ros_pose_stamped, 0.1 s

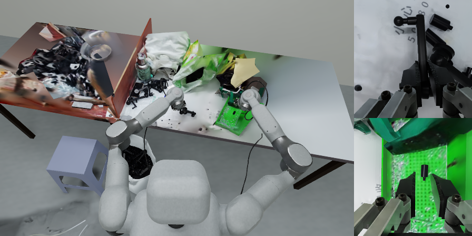R 703 -381 105, 45 -8 -89, -46 -87 -16, 21. L 709 -12 51, 36 -12 -93, 31 -92 24, 10. Camera -118 8 1173, 56 0 -83, 3 -100 2
right_pose: {position: {x: 0.7026, y: -0.3810, z: 0.1055}, orientation: {x: -0.939, y: 0.250, z: -0.236, w: 0.021}}
right_gripper: {position: 0.0206}
left_pose: {position: {x: 0.7085, y: -0.0115, z: 0.0512}, orientation: {x: 0.965, y: 0.176, z: 0.170, w: 0.091}}
left_gripper: {position: 0.0101}

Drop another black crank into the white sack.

right_pose: {position: {x: 0.7026, y: -0.3807, z: 0.1052}, orientation: {x: -0.939, y: 0.250, z: -0.236, w: 0.021}}
right_gripper: {position: 0.0207}
left_pose: {position: {x: 0.7116, y: -0.0120, z: 0.0881}, orientation: {x: 0.964, y: 0.176, z: 0.174, w: 0.095}}
left_gripper: {position: 0.0000}
